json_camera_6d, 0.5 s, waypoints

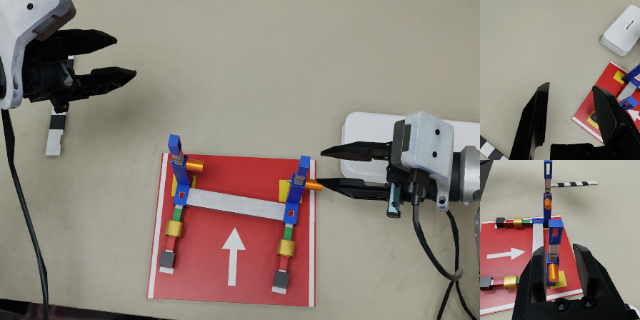R 95 8 585, -93 -6 37, 17 -95 27, 25. L -127 -104 562, 75 -23 63, 51 79 -32, 42. Camera 689, 0 -35 -94
{"right": {"position": [0.095, 0.008, 0.585], "rotation": [-0.334, -0.312, -0.889, 0.173, -0.948, 0.267], "gripper": 0.025}, "left": {"position": [-0.127, -0.104, 0.562], "rotation": [0.425, -0.564, -0.708, 0.513, 0.794, -0.325], "gripper": 0.042}}

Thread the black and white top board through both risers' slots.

{"right": {"position": [0.092, 0.005, 0.579], "rotation": [-0.258, -0.392, -0.883, 0.176, -0.918, 0.356], "gripper": 0.025}, "left": {"position": [-0.209, -0.121, 0.569], "rotation": [0.365, -0.703, -0.611, 0.735, 0.620, -0.275], "gripper": 0.042}}
